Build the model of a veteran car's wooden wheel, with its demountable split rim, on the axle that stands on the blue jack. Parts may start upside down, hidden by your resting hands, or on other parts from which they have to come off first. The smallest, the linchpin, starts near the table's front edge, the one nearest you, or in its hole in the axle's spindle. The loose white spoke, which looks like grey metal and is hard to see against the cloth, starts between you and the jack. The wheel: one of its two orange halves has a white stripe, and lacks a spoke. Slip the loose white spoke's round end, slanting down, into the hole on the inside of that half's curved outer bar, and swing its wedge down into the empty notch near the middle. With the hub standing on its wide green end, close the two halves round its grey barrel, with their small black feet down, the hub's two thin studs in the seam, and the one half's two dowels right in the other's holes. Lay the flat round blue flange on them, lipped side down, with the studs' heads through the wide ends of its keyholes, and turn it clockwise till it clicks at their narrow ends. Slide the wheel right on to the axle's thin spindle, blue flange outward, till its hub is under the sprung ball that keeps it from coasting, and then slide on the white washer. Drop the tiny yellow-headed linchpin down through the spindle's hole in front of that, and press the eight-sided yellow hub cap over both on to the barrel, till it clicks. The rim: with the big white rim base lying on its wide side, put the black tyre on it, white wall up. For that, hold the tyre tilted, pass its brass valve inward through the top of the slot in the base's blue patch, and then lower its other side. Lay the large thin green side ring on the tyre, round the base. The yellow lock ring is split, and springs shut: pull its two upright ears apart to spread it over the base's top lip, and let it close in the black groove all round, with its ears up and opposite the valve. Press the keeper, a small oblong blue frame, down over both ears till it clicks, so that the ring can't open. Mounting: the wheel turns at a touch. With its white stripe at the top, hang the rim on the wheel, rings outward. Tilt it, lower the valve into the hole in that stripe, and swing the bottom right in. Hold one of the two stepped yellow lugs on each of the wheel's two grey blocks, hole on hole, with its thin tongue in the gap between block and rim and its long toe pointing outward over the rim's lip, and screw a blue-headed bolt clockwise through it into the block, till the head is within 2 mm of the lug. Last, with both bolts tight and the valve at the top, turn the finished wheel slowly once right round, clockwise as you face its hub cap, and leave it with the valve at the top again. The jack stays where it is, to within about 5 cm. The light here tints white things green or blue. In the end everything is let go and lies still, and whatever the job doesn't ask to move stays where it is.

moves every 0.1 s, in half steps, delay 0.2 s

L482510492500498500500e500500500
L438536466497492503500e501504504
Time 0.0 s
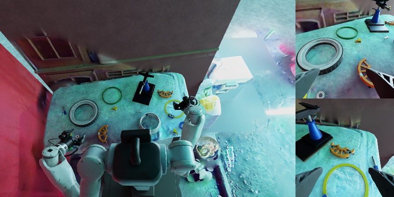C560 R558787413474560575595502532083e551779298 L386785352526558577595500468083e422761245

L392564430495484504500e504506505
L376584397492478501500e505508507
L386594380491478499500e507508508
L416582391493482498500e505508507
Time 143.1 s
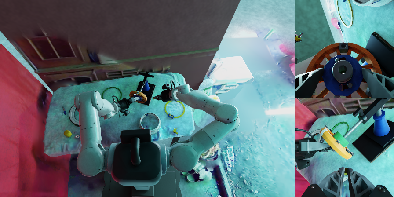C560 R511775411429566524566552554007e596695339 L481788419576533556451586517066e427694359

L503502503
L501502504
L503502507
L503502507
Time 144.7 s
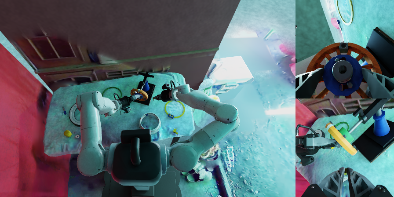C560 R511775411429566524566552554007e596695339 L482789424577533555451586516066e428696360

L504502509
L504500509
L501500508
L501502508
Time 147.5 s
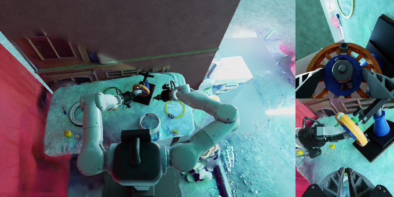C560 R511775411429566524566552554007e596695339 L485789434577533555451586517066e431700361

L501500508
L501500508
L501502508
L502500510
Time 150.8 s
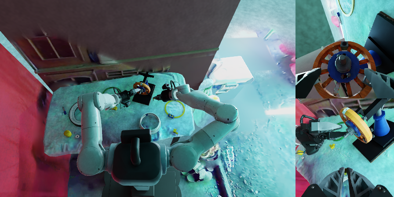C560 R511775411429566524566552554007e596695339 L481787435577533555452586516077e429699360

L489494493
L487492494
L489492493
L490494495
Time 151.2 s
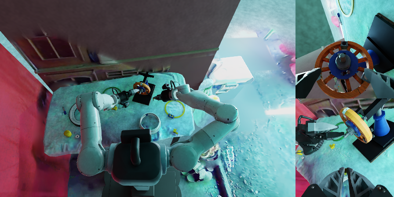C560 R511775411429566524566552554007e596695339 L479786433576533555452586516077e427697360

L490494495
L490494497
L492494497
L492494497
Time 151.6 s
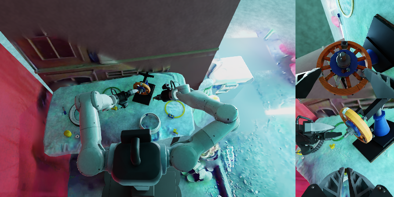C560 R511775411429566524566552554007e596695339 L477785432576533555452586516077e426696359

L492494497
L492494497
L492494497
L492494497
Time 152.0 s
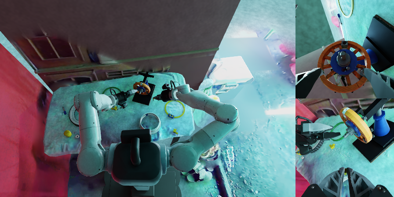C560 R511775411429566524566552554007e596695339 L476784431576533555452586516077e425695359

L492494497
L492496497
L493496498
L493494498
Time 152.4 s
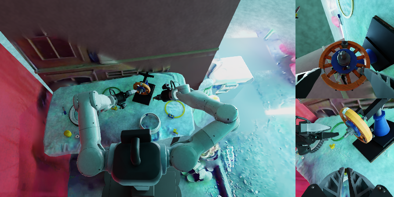C560 R511775411429566524566552554007e596695339 L475784430576533555452586516077e425694359

L493494498
L496496500
hold
hold
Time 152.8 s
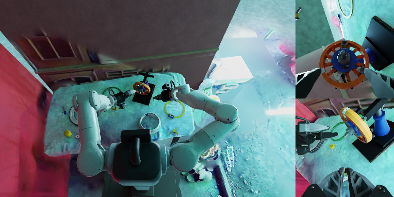C560 R511775411429566524566552554007e596695339 L474783430576533555452586516077e424693358

hold
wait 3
L497500499501502502500e500500500
L494504496501504504500e497498499
L486506492500504506500e492496497
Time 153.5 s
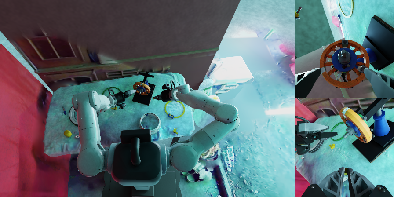C560 R511775411429566524566552554007e596695339 L473783430577533555451586516077e424693358

L477510485500508511500e485492495
L471514479497510516500e482488492
L462520474496510519500e479486491
L456522468497514520500e477486490
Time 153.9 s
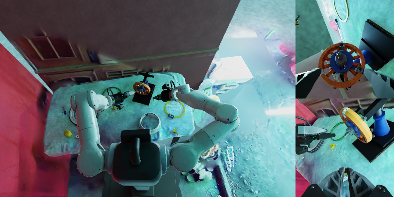C560 R511775411429566524566552554007e596695339 L471784428577536552448584519077e423692358

L445526463498516522500e474486488
L438526459497516525500e471484485
L431528453495516527500e468480482
L423528450496518529500e467480480
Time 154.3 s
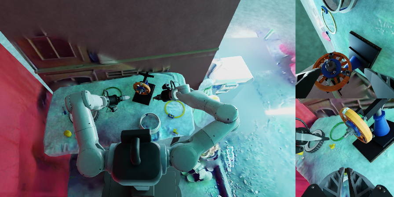C560 R511775411429566524566552554007e596695339 L460790420575551542437574524077e417689355

L417532444495518532500e466482479
L410532442495518532500e466482477
L406530437495520532500e465484475
L401530435495520532500e463484471
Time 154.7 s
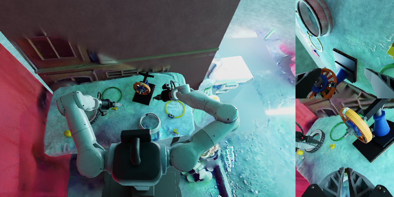C560 R511775411429566524566552554007e596695339 L443796408567568530426559532077e410685351

L398528434495520532500e463486471
L397526432495520532500e465486469
L397524432497522531500e465488469
L397522432497522531500e466490468
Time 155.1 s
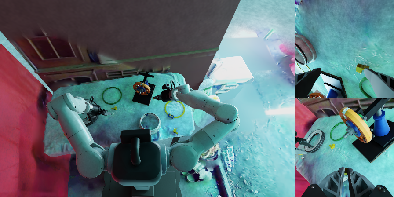C560 R511775411429566524566552554007e596695339 L422803394552583517420541543077e402682345

L401520435496522529500e466492468
L404518438495522527500e468494467
L407516441497520527500e470496466
L415514445499520526500e473496468
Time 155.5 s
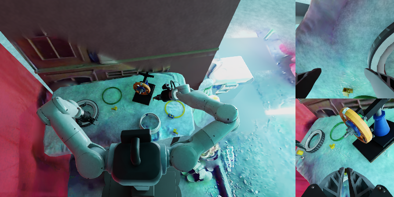C560 R511775411429566524566552554007e596695339 L401807379534594507421524557077e395680338

L423514448498520522500e475498469
L428512452499520520500e476500471
L433510459499520520500e479500472
L444508466500518517500e482500475
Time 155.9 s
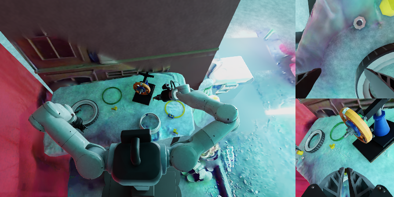C560 R511775411429566524566552554007e596695339 L385810368519598502427513567077e389680332

L451506472501516515500e483502477
L458506475501514513500e486502480
L465506481500512511500e488502485
L473504485501510508500e491502486
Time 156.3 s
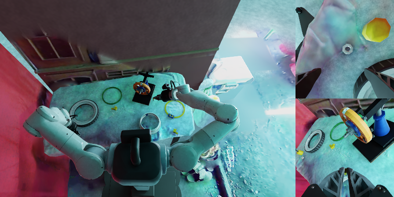C560 R511775411429566524566552554007e596695339 L371812360506600500438504578077e385680326

L481502490500506506500e494502489
L490502495e496502495
L496502500e499500498
L496500501
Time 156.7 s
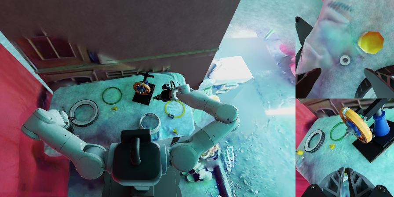C560 R511775411429566524566552554007e596695339 L367813357501600500442501582077e383680323

hold
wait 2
L496512501501502502482
L499524503501502502483
L500526500500500500490
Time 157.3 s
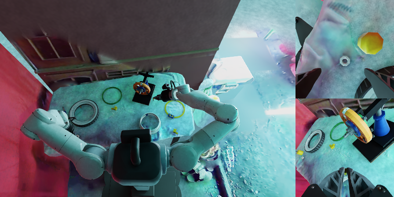C560 R511775411429566524566552554007e596695339 L366813357501600500442500582077e383680323

L498524501500500500481
L497522503500500500481
L499520503500500500490
L499518503
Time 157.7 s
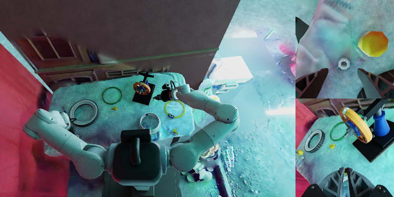C560 R511775411429566524566552554007e596695339 L366818357500600500443500582052e382684325

L499512503
L499510503
L501512502
L500514500
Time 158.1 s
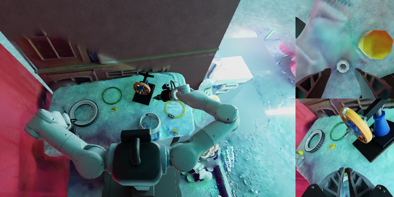C560 R511775411429566524566552554007e596695339 L366822358500600500443500582042e382687326

L500514500
L500512500
L501510502
L501508502
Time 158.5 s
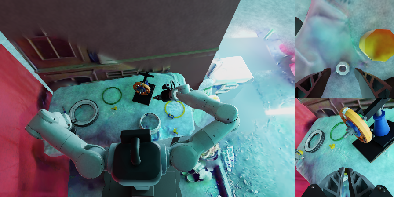C560 R511775411429566524566552554007e596695339 L366824358500600500443500582042e381689327

L501508502
L500508500
L498508501
L498508501
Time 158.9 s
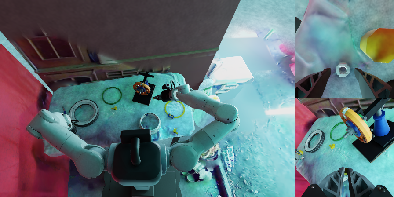C560 R511775411429566524566552554007e596695339 L366826358500600500443500582042e381691327

L501508502
L501508502
L501508502
L500508500
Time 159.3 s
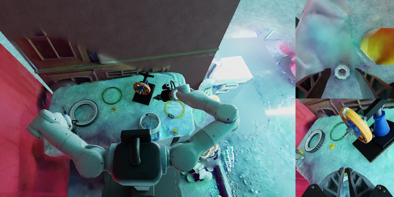C560 R511775411429566524566552554007e596695339 L366828358500600500443500582042e381692328

L500508500
L500508500
L501504502
hold
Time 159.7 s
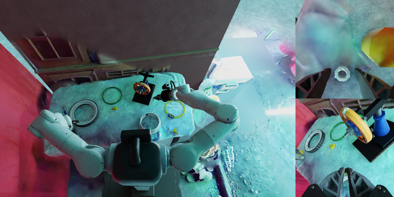C560 R511775411429566524566552554007e596695339 L366829357500600500443500582042e381693328

L501500502500498500470
L501502502500498500470
L500502500500500500483
L499500498500500500487
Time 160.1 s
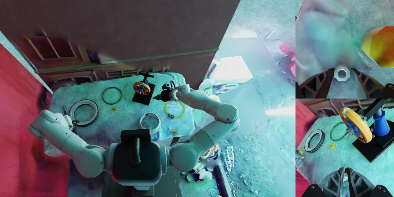C560 R511775411429566524566552554007e596695339 L366829358500600500443500582030e381694328

L499500498501500502487
L500502500501500502487
L500502500
hold
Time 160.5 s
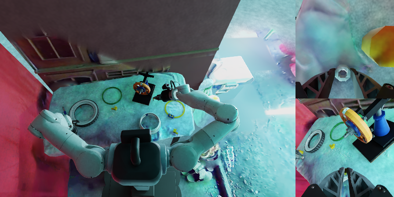C560 R511775411429566524566552554007e596695339 L366829358500600500443500582025e381694328

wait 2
L499472496
L500442494
L504424471
L507420444
L508422431
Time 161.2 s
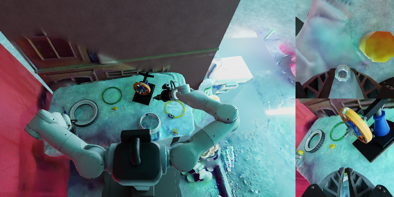C560 R511775411429566524566552554007e596695339 L365822356499600501443499582026e382687325

L509424433
L506456459
L505488490
hold
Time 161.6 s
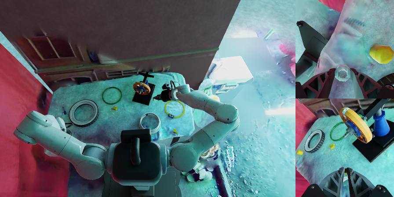C560 R511775411429566524566552554007e596695339 L366807344499600500443499582026e384672316

hold
L500500506502502499490e501500502
L504502526506506500490e504502509
L510506554513512501490e506506521
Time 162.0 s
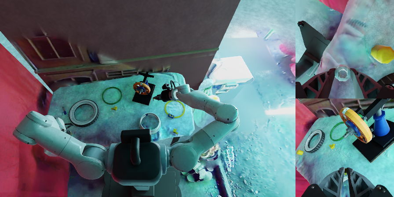C560 R511775411429566524566552554007e596695339 L367806343500600500443500582026e385670316

L522508580520516503490e509508531
L538512601526520501490e513514540
L558514619531524497490e514520548
L581516630536526493490e516528554
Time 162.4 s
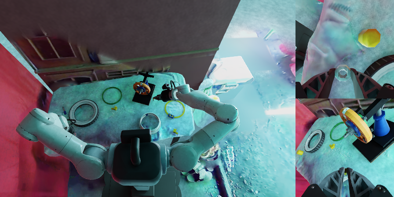C560 R511775411429566524566552554007e596695339 L369807353499599510449491585026e386671319

L609516636539526490490e519534557
L637512636542526482490e523542560
L665506630544524475490e525550561
L682500615544520469490e526558558
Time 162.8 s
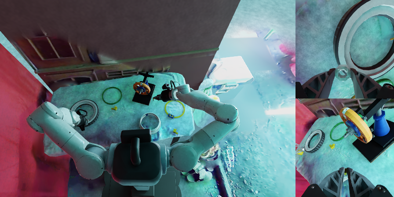C560 R511775411429566524566552554007e596695339 L390810385511591540465466587025e390678331

L700490600543514460490e528566556
L701480580540508453490e530574551
L697470562535500446490e530578546
L680462545530494444490e532582539
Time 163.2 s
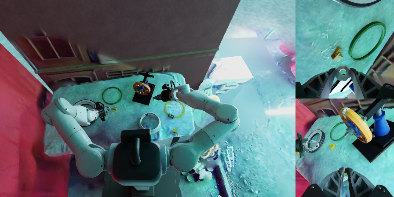C560 R511775411429566524566552554007e596695339 L430808410538566565463446576025e396691343

L660454533525486441490e531582531
L633452524520480441490e530582523
L604456514514476441490e530580517
L576464510507472446490e529576508
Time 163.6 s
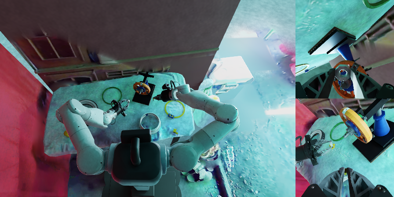C560 R511775411429566524566552554007e596695339 L465798420552529580436452560025e402707351

L553472505502472450490e525568503
L535480502500472455490e523562500
L520492501497474463490e520554497
L512498498495478470490e516542496
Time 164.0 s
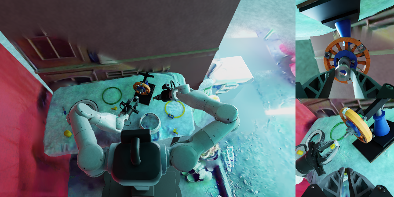C560 R511775411429566524566552554007e596695339 L480790422541505591411480541025e408722353

L504500499496484478490e511530496
L504502499498492488490e507518497
L502502499499496496490e504508499
hold
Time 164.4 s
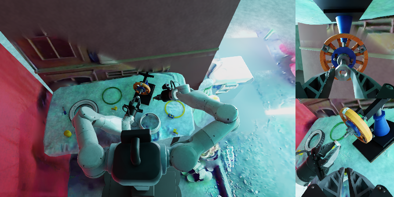C560 R511775411429566524566552554007e596695339 L482789422528501596404498528025e411730352

hold
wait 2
L503502501
L502502506
L501500508
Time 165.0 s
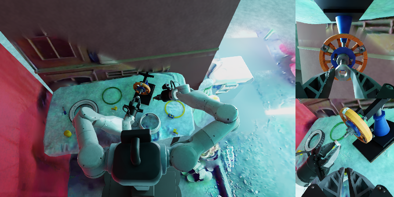C560 R511775411429566524566552554007e596695339 L482789422527501596404500527025e411731352

L501500508e486520486
L503498507e483524483
L497502508
L501500508
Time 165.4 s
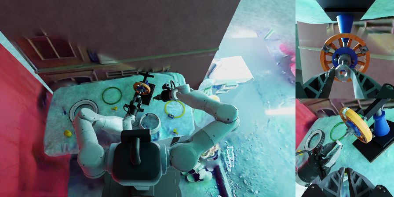C560 R511775411429566524566552554007e596695339 L483789423528501596404500528025e410733351

L499500509
L503500507
L503500507e494516489
L502500506e491516488
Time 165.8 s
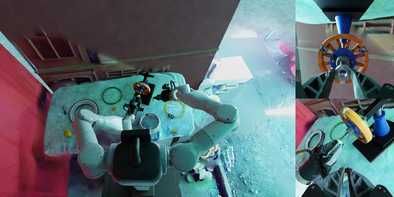C560 R511775411429566524566552554007e596695339 L482789425527501596404500527025e409734350

L494502502
hold
hold
L498500505
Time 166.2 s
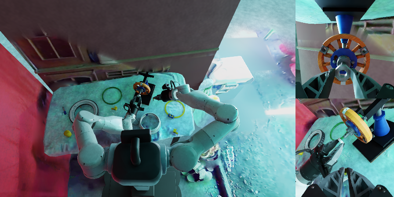C560 R511775411429566524566552554007e596695339 L483789426527501596404500527025e409736348

L500500506502502499490
L500500506
L500500506
L503498507e497514493
L505498507502500499490e496516489
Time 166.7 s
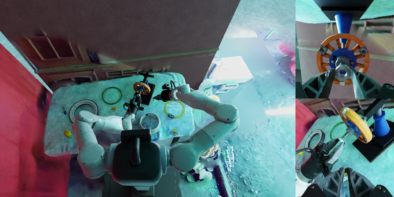C560 R511775411429566524566552554007e596695339 L483789427528500596404499528025e408736348

L498502505
L500502506
L502500506
L502500506
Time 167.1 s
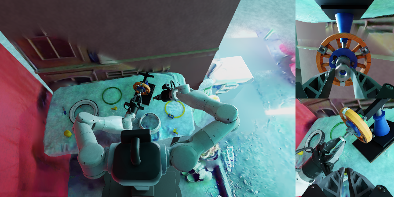C560 R511775411429566524566552554007e596695339 L483789428528500596404500528025e408738347

L503500507
L503500507
L503500507e498510494
L503500507e497510493
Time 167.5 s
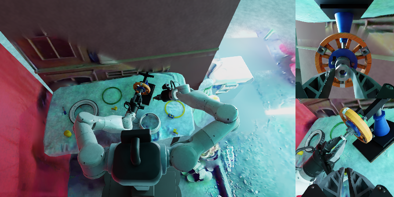C560 R511775411429566524566552554007e596695339 L484789429528500596404500528025e409738347

L498502507
L501500508
L500500506
L500500506
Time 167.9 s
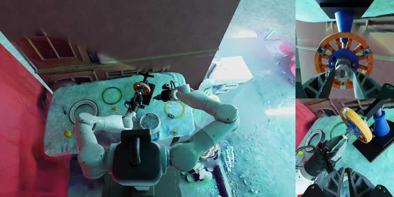C560 R511775411429566524566552554007e596695339 L484789430528499596404500528025e409740347

L501500508
L502500510
L502500510
L501500508
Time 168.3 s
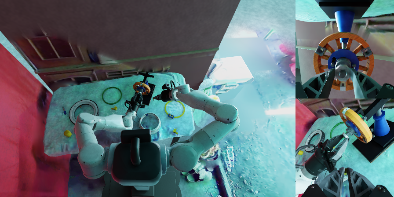C560 R511775411429566524566552554007e596695339 L485789431528499596404500528025e409740347

L501500508e498508494
L501500508e498508494
L498500507
L500500504
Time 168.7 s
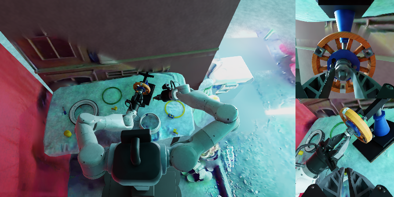C560 R511775411429566524566552554007e596695339 L485789433528500596404500528025e410741347

hold
hold
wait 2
L499500503500500500514
L499500503500500500506
